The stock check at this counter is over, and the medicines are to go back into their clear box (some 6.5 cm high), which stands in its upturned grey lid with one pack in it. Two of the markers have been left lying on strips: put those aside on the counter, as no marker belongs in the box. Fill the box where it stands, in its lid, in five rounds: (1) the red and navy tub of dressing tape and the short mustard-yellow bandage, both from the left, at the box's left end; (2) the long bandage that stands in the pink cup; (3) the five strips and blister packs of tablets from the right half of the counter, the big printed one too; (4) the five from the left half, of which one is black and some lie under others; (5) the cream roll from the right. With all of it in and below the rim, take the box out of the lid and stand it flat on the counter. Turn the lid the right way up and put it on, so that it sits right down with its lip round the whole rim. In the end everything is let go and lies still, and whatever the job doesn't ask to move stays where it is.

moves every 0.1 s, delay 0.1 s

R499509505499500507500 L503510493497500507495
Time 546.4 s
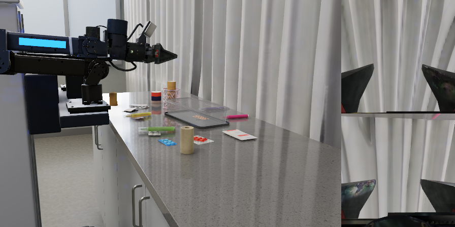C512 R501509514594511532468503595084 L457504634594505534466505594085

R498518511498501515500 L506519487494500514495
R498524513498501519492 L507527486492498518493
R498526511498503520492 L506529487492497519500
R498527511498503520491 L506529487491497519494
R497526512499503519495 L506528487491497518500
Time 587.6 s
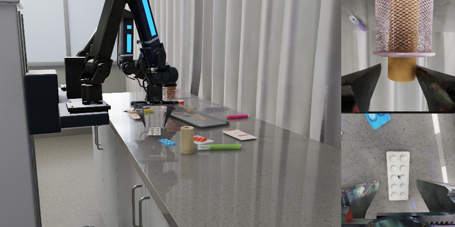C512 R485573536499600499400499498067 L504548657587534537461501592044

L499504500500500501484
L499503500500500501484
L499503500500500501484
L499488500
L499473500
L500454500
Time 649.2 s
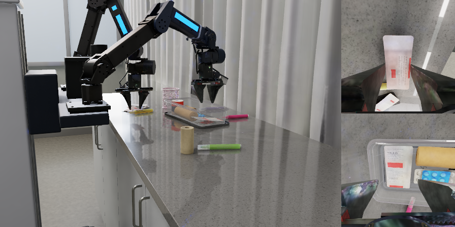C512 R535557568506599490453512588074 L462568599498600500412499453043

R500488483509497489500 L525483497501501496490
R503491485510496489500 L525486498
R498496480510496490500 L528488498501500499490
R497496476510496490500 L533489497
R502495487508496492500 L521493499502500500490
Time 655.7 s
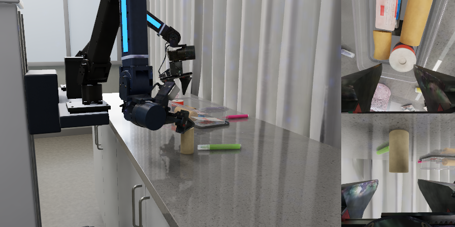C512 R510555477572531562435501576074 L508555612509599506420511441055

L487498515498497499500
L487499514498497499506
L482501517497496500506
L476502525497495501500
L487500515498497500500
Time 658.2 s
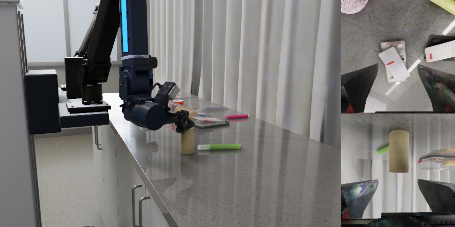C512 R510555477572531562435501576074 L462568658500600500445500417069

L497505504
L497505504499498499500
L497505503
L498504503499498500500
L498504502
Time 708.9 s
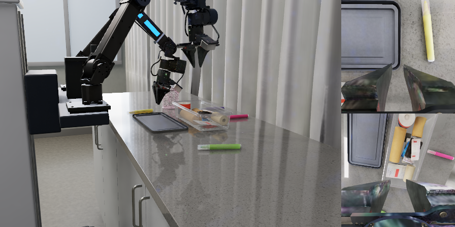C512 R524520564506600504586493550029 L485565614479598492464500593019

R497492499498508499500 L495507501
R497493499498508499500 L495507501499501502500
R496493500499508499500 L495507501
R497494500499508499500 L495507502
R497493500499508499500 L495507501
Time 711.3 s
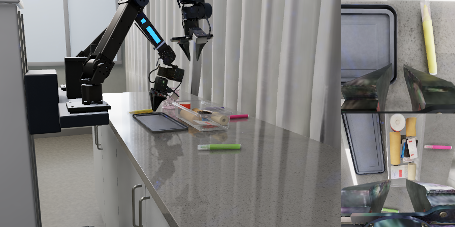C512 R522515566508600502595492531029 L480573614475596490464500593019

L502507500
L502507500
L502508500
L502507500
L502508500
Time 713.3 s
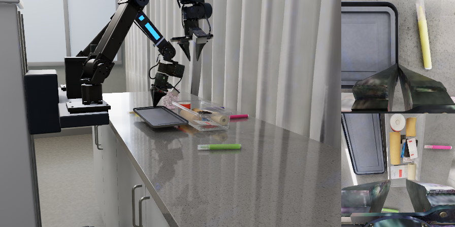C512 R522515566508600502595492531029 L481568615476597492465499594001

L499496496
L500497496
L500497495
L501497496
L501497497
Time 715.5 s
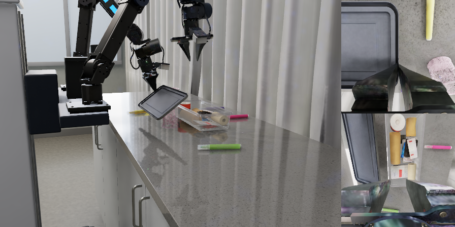C512 R522515566508600502595492531029 L483549611536593510468502595001

L521475498508499476499
L521474499507498476499
L522474499507498475499
L523474499507498475499
L524474499507498475499
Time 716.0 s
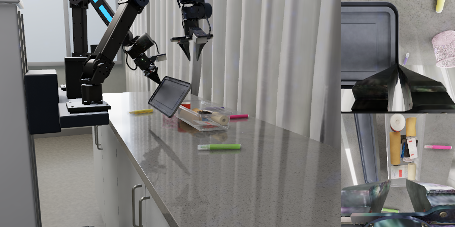C512 R522515566508600502595492531029 L489541610563576519469501595001

L525473499507498475499
L526474500507499475499
L526475501508499475499
L525476502507498476499
L522478503506498478499
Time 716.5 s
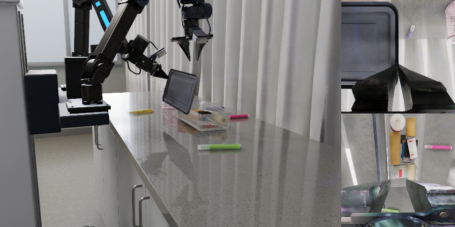C512 R522515566508600502595492531029 L498534609583550526470500596001

L518481504504498481499
L512484503502498487499
L510486504502498489499
L510489505502498489499
L510490505503498488499
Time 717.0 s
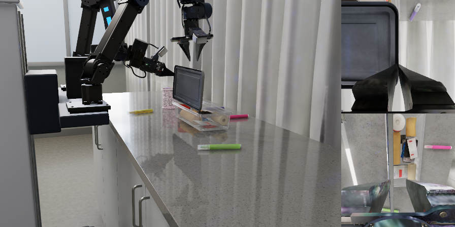C512 R522515566508600502595492531029 L504531609590532528471499596001

L510488505502498488499
L509487506502498488499
L507488505502498490499
L504490503501498493499
L503491503500498495499
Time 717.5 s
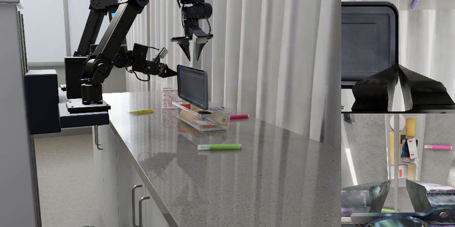C512 R522515566508600502595492531029 L508530610593521529471498596001

L501492503499498496499
L501493503499498496499
L501494503500498496499
L501493503500498496499
L500495503500498497499
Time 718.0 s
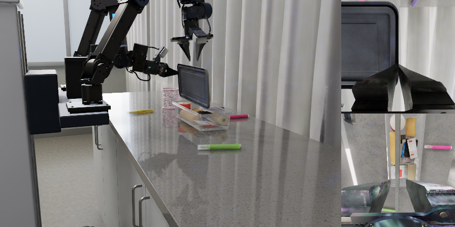C512 R522515566508600502595492531029 L508529610594519529470499596001

L500497502
hold
hold
hold
R502507500 L500501501
R504515501
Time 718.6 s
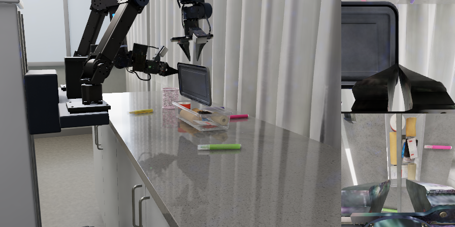C512 R521516566508600502595492531029 L508528611594517531469500595001

R506520502
R507521502
R505514502
R503507502
R502502501
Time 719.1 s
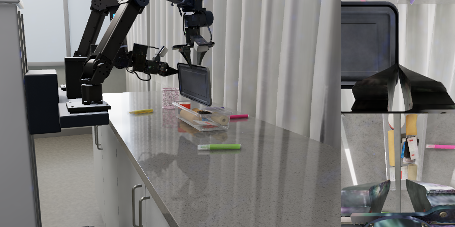C512 R523522566508600502595492530029 L508528611594517531469500595001

R501502501
R501502501
R501502501500499500470
R501501501500499500470
R500500501501499500484
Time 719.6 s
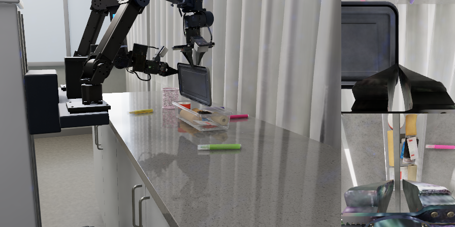C512 R523523567508600502595492531013 L508528611594517531469500595002

R500500500501500500492
R500500500500500500492
R501499500500500499492
L500500499499500501517
L500499499499500501517
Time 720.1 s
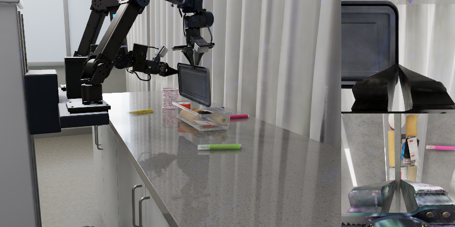C512 R523523567508600502595492532009 L508528611594517531469500595003

L499501499500500501512
L499504500
L499503500
hold
hold
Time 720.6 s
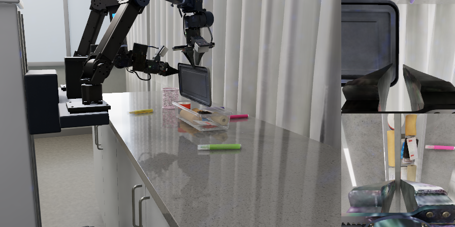C512 R523523567509600502594491532009 L508528611594517531469500595017

L486498498
L471495496
R499501500502500494492 L470492509500499499510
R499501500504500488492 L474491524499499498510
R502499503505500488492 L483492523499499498506
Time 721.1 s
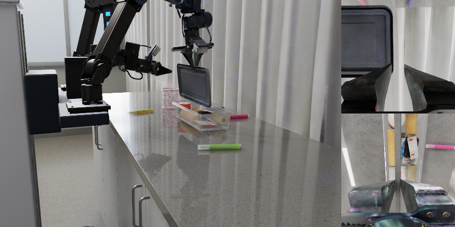C512 R522524565514599503594486532009 L497527614593519531469500595026

R505500505505500487492 L486492523500500499508
R504503504505501485492 L485492527501501499507
R503501504505500487492 L487494526
R505500505506500486492 L488494525501501499507
R505502504506500484492 L487493528501502499507
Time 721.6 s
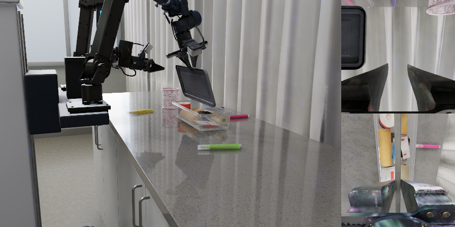C512 R522525565532594510589466530009 L490525626593519531468501595036

R504502505505500486492 L489493526
R505502506506500484492 L495496512
R505504505507501482492
R505506505507501480492
R506505506508500479492
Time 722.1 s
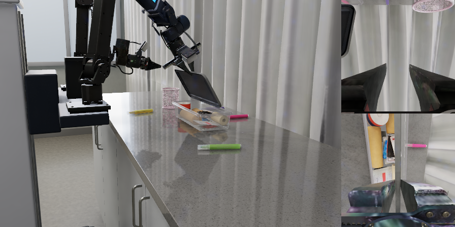C512 R521530565554583516579444526009 L487524633593518531469501595039

R506506506508500478492
R506505506508500477492
R506506506509500477492
R505505506509499477492
R505505506508499479492
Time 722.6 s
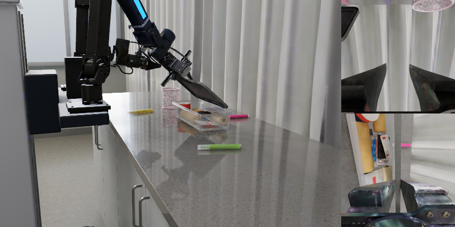C512 R521537564574563523560423520009 L487523633593518531469500595039

R504503506507499481492
R504501506506500484492
R503499505505500487492
R503499504505499489492
R502500503504499490492
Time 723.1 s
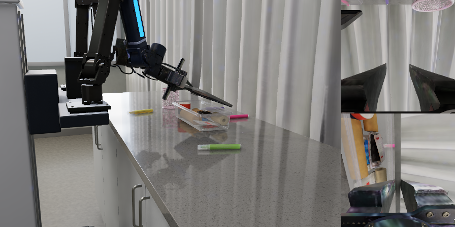C512 R521542565586544527542410514009 L487523633593518531469500595039

R501501503504499490492
R501500503504499490492
R501498503503499492492
R501495503502500495492
R500495503501500497492
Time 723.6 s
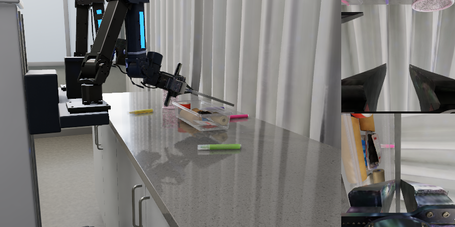C512 R521544565590533529532406511009 L487523633593518531469500595039

R500497502
R500497502
R500497502
R500498502
hold
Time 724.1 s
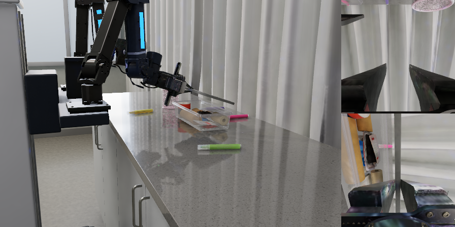C512 R521543566590532529530405510009 L487523633593518531469500595039

hold
hold
R500505500
R500510500501499499492
R500513499
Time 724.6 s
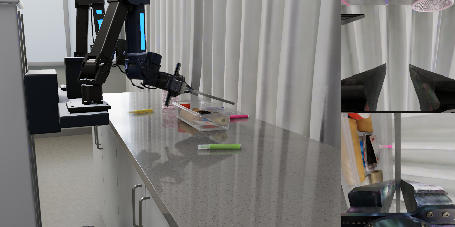C512 R521544566590531529530405510009 L487523633593518531469500595039

R500512500
R500513500
R501513500501500499492
R498509500
R496504499502500498492
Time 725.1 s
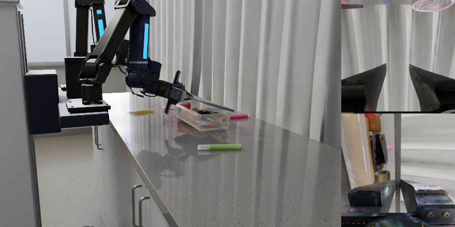C512 R521551565591530529528405510009 L487523633593518531469500595039

R495502498
R495503497
R496502498
R498501498
R499501498500501500514
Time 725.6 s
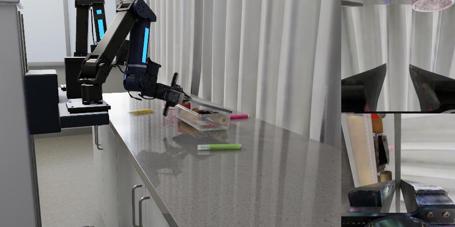C512 R519552565591528530527404508009 L487523633593518531469500595039

R500501498
R499501499
R499502499500500501492
R499502499500500501490
R499502499500500500494
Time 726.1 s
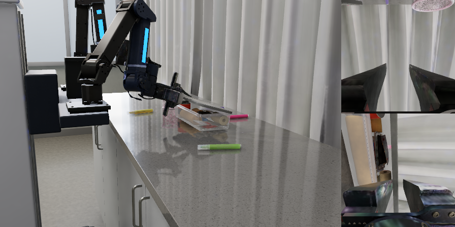C512 R519552565592527530526404508016 L487523633593518531469500595039

hold
hold
hold
R500502500500500501505
R499505500499500501505
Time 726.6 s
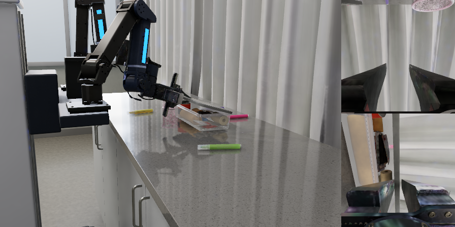C512 R519552565591528529527404508014 L487523633593518531469500595039

R498510500499500502500
R498513500499499503500
R495511498499500503500
R493509498499500504500
R491508497499500504500
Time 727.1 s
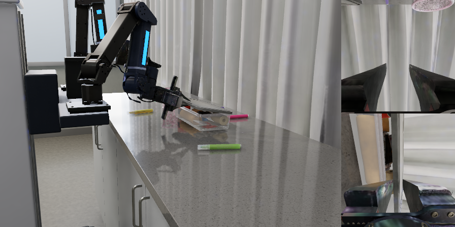C512 R517557564590532529530405509017 L487523633593518531469500595039

R491507497499500504500
R491506497499500504500
R491506497499500504500
R489504495499501503500
R486502494
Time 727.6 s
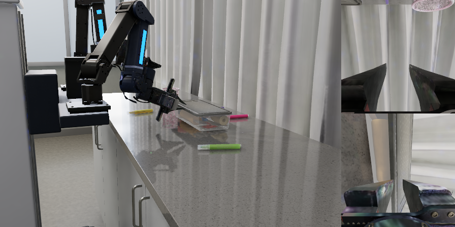C512 R513559563588537530535407511017 L487523633593518531469500595039

R496500497
R507499501
R512499503
R512501503
R507501502
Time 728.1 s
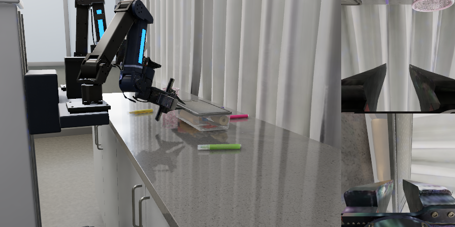C512 R514559563589537528536407510017 L487523633593518531469500595039

R503502501
R492489490497499504508
R484476481497499506508
R488463476497500507511
R493458476497499508507
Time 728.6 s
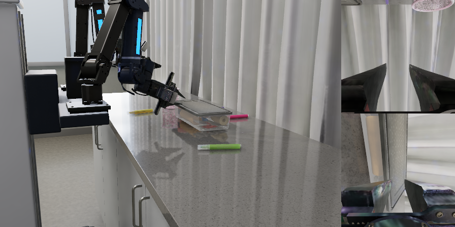C512 R511549558587541528540409512027 L487523633593518531469500595039

R498454477496499508510
R499456479495499509508
R500456484494499510511
R500454488493499510508
R498475492494498507500
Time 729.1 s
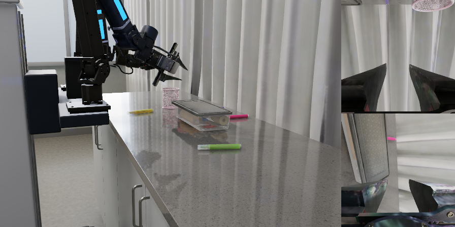C512 R513522551582550527548413512044 L487523633593518531469500595039

R496496494495498505500
R497506497497499503500
hold
hold
R501498501
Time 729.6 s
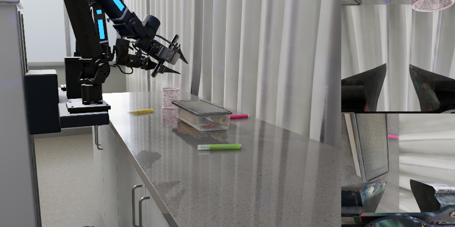C512 R512521549580554526552416516044 L487523633593518531469500595039

R501498501
hold
hold
hold
hold
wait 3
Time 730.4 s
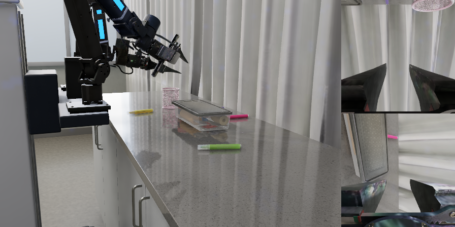C512 R512521549580554526551416516044 L487523633593518531469500595039

hold
hold
hold
hold
hold
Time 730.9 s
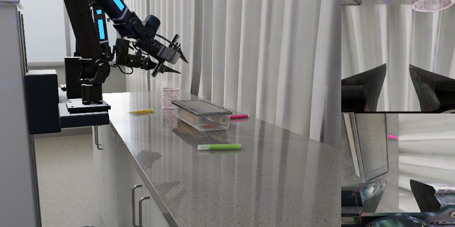C512 R512521549580554526551416516044 L487523633593518531469500595039

hold
hold
hold
hold
hold
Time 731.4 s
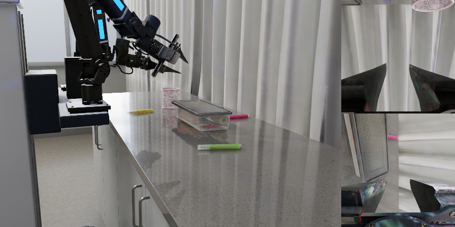C512 R512521549580554526551416516044 L487523633593518531469500595039

done
